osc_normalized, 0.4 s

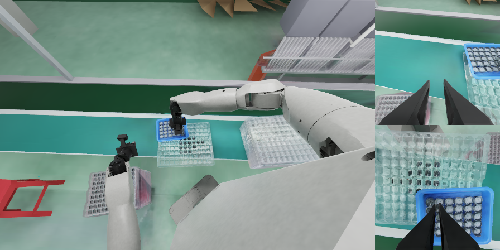R 497 -158 104, -29 18 -94, 54 84 0, 8. L 592 118 143, 65 -39 -65, -52 -86 0, 28. Base. Head -38 63. Camera 185 10 900, 35 -27 -90, -62 -78 -1

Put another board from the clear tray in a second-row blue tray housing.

[0.260, 0.042, -0.023, -0.005, 0.000, 0.014, 1.00, 0.000, 0.000, 0.000, 0.000, 0.000, 0.000, 0.33, 0.000, 0.000, 0.000, 0.000, 0.000]
